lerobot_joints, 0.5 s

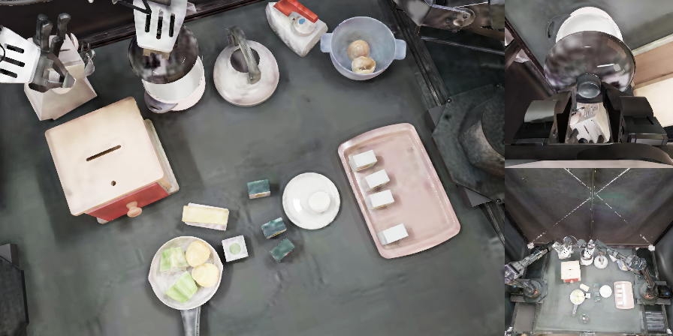R joints -31 33 -31 4 69 -13, 291 35 160, 11 31 -94, -94 34 0, 27. L joints 53 -7 23 -18 54 8, 264 189 180, 13 -41 -90, 64 73 -24, 35. Camera -94 -8 709, 25 -6 -97, -30 -95 -2
{"right_j1.pos": -31.4, "right_j2.pos": 32.6, "right_j3.pos": -31.4, "right_j4.pos": 4.0, "right_j5.pos": 69.3, "right_j6.pos": -13.1, "right_grip.pos": 43, "left_j1.pos": 52.5, "left_j2.pos": -7.2, "left_j3.pos": 23.0, "left_j4.pos": -17.9, "left_j5.pos": 54.1, "left_j6.pos": 8.4, "left_grip.pos": 55}

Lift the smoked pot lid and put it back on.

{"right_j1.pos": -38.6, "right_j2.pos": 16.9, "right_j3.pos": -14.2, "right_j4.pos": 5.8, "right_j5.pos": 64.3, "right_j6.pos": -14.1, "right_grip.pos": 26, "left_j1.pos": 41.6, "left_j2.pos": 8.3, "left_j3.pos": 7.8, "left_j4.pos": -4.8, "left_j5.pos": 54.3, "left_j6.pos": 5.3, "left_grip.pos": 38}
